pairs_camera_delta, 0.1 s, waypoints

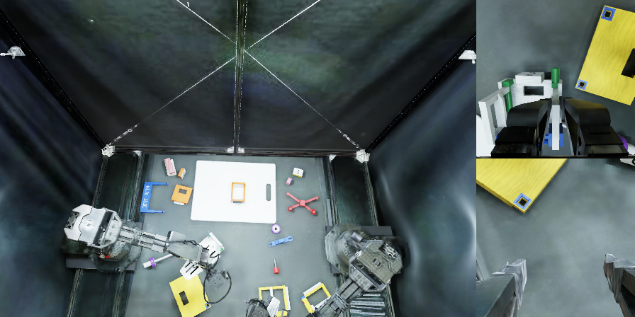R 19 514 998, -74 -5 68, 45 -78 43, 49. L -133 387 1105, 0 46 89, -73 61 -31, 9. Camera 1254, 3 -42 -91

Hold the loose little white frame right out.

R: position x=-17 y=-28 z=-38 rotation rx=+4.8 ry=-14.2 rz=-11.9 grip=-1 | L: position x=+10 y=-16 z=-7 rotation rx=+0.3 ry=+5.1 rz=+10.6 grip=-9
